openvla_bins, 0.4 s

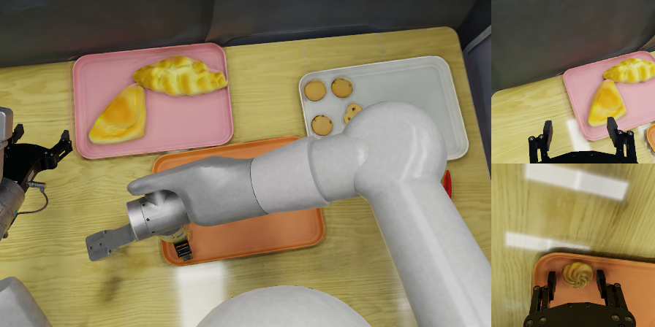R -119 133 1123, 1 25 97, -33 -91 24, 53. L -335 -45 1003, 12 -63 77, 99 13 -4, 71. Camera 1140, 0 -26 -97

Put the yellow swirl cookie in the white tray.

128 130 134 127 128 129 193 128 128 128 128 128 128 255
